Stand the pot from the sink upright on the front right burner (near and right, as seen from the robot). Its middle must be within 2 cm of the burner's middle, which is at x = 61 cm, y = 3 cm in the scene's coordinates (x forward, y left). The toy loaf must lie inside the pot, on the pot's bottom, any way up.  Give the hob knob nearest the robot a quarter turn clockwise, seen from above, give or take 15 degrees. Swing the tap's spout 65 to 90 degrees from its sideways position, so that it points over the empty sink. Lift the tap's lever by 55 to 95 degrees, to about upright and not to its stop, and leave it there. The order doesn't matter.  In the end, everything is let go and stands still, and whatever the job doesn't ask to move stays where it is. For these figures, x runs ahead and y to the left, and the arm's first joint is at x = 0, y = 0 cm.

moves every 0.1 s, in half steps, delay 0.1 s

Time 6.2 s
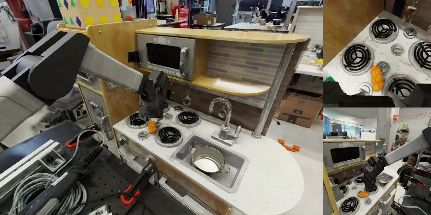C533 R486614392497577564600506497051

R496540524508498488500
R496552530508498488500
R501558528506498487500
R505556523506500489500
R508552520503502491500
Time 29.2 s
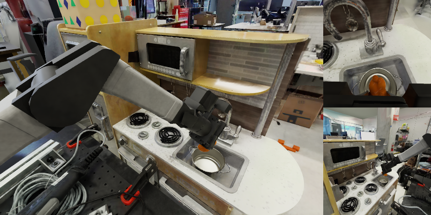C533 R540614354559570541558499419037

R505538491501506503500
R505526493
R506508500
R508490507
R509482510504500495500
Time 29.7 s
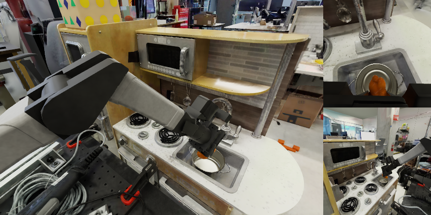C533 R540621352558572539556500417037

R506486506
R501492504
R499494502
R499494502
R499494502
R499494502
R499494502
R499496502
R499496502
R499496502
R499496502
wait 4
R509524505
R518550510501500498500
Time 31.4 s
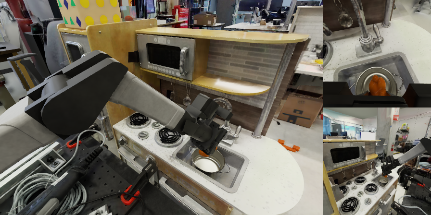C533 R541619353559570540556500417037

R523578514
R505614504
R489620494493500508500
R482612490492500510500
R486588491494500506500
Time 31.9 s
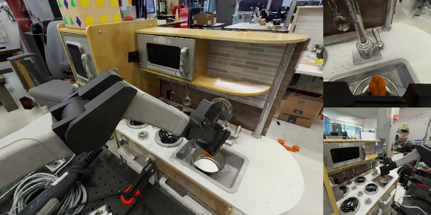C533 R547627357562567541556500417037

R493570495
R492562493
R488560492496500505500
R483566488495500507500
R481568487495500509500
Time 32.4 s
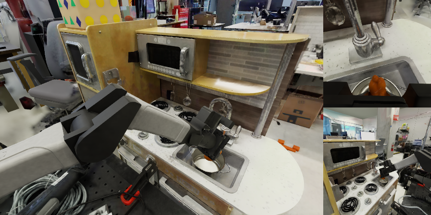C533 R549632358563566541555500417037

R481570487495500509500
R479572486493500508500
R476570485493500508500
R476566483492500510500
R476560483492500510500
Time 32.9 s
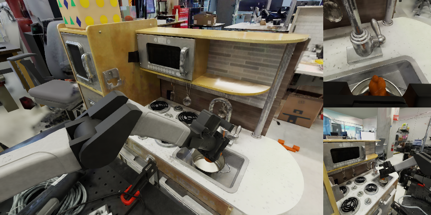C533 R549635358563566541555500417037

R476556483495500509500
R474556483493500508500
R474558483492500510500
R474556483495500509500
R477548486495500509500
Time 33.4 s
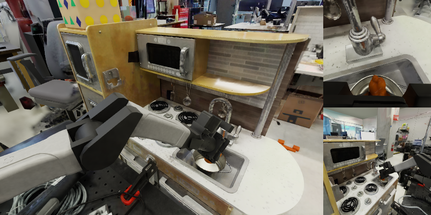C533 R549637358562567541555499417037

R486526491496500505514
R496504499499500502510
R503490503501500498506
R503490503
R501490503
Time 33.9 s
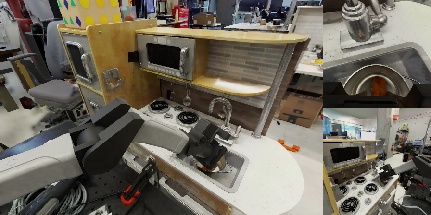C533 R546643356560570539555499416046

R503490503
R503488503
R503490503
R501490503
R501490503
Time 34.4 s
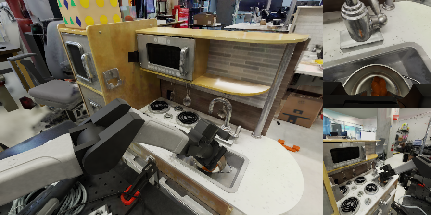C533 R546643356561569539555499416046

R501490503
R501490503
R501490503
R501490503
R501492503
R503492503
R503492503
R503492503
R503492503
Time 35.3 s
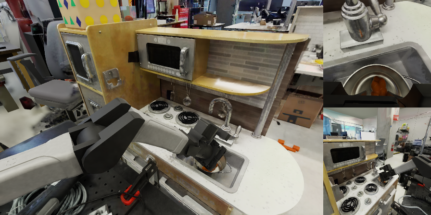C533 R546643355561569539555499416046

R503492503
R505490504
R502462501
R499434497
R498408495
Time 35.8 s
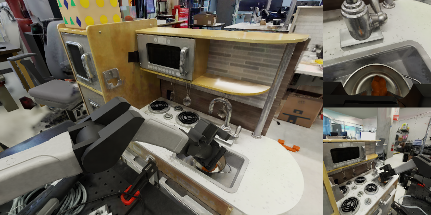C533 R544643354559571538555499416046

R507388498505500493500
R508394503505492491500
R498412499505484493500
R484454499499468497495
R470490500496456501495
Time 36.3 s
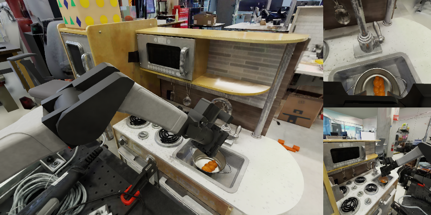C533 R543623355558570541558499419045

R468514500493450502493
R464522494493448502500
R467516493493446502495
R470508494494446500500
R473500499494444498495
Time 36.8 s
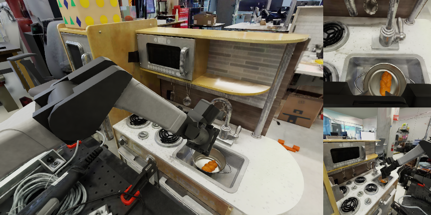C533 R536625355543574552579498438035

R474498502497444497500
R478494503497446497495
R484490503499452496500
R494488504502458494500
R499488504502462494494
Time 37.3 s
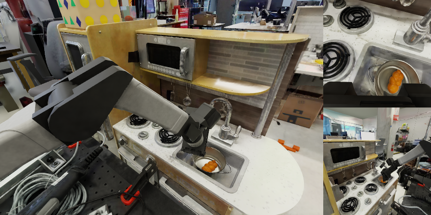C533 R528627355523578559594499465029

R499492504502464494495
R497498501501466496500
R496508499501472496500
R498514495501482498500
R501522492501490498500
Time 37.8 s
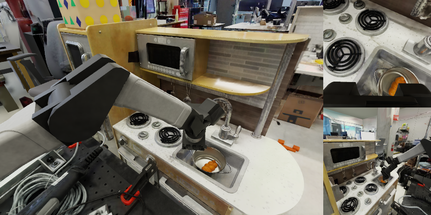C533 R526623357512577562599498484023

R505522493501494498500
R506520494
R508520494
R508520494
R506520496
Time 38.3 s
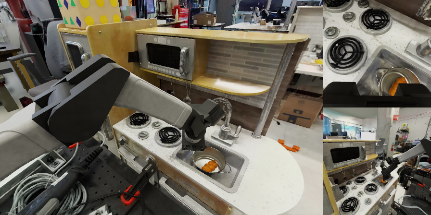C533 R526623356510577563599497487023

R503520497
R498522499
R497518501
R501508503
R504498506
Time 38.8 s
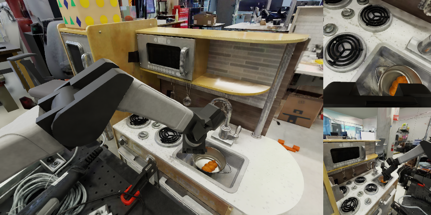C533 R526626355510577563599498487023

R504494506
R502494505
R501496503
hold
hold
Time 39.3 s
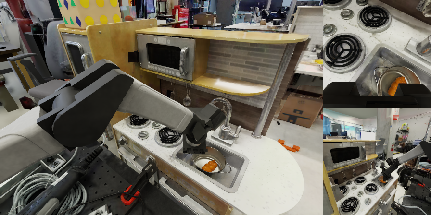C533 R527626356511577563599497487023

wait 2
R502516505504502501500
R507530509508502501500
R507536511508504501500
R502544507506504502500
R499542504505504504500
R502534505506504502500
R504522506
